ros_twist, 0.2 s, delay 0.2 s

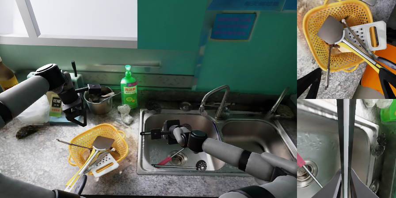R 528 -72 254, 60 37 -71, 73 11 68, 11. L 438 257 429, -4 -28 -96, -91 -38 15, 81. Camera -88 23 978, 76 -2 -65, 1 -100 3

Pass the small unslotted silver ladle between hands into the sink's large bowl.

right_twist: {linear: {x: 0.013, y: -0.188, z: -0.214}, angular: {x: -0.41, y: 0.76, z: 0.05}}
right_gripper: {position: 0.000}
left_twist: {linear: {x: 0.001, y: 0.000, z: 0.003}, angular: {x: 0.00, y: -0.02, z: 0.01}}
left_gripper: {position: 0.090}
